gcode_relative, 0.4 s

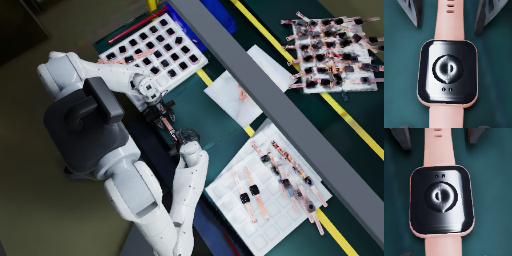R 226 -28 11, 3 56 -83, 100 -5 0, 39. L 225 68 19, 1 -56 -83, -100 -1 0, 38. Camera 90 -350 1278, 16 26 -95, 83 -56 -1

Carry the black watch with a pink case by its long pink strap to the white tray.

T1 G91 G1 X-0.4 Y0.0 Z-0.1 A0.1 B0.0 C-0.5 S0.0
T2 G91 G1 X-0.2 Y0.1 Z5.2 A0.0 B0.0 C0.0 S39.9
